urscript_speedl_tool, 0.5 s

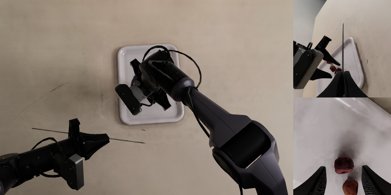R 4 839 280, -7 99 9, -59 -11 80, 43. L -109 746 119, 85 38 36, -8 77 -63, 2. Camera 883, 0 96 29, 100 0 0

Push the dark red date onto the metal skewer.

speedl(in_tool([0.000, -0.002, 0.031, 0.02, 0.00, 0.00]), a=5) # right
rq_move(159) # right
speedl(in_tool([0.000, -0.002, -0.001, 0.01, -0.01, 0.01]), a=5) # left
rq_move(255) # left
